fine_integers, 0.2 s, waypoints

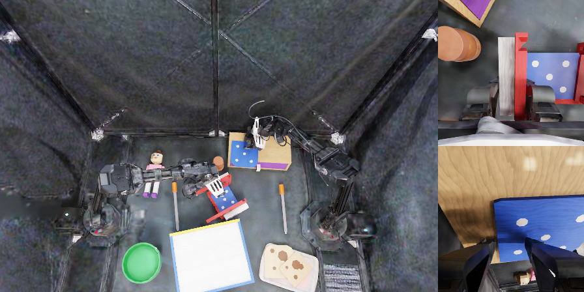R 337 -131 111, -8 43 -90, -99 5 11, 34. L 165 -1 55, 9 -13 -99, -86 -51 -1, 29. Camera -231 -23 1260, 43 1 -90, 2 -100 0
33695,-13073,11100,-19372,20878,5534,3387,16521,-114,5494,26593,-15230,2236,2853

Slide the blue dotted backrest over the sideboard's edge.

33358,-13001,11262,-19344,20910,5582,3452,16518,-119,5498,26602,-15231,2221,0
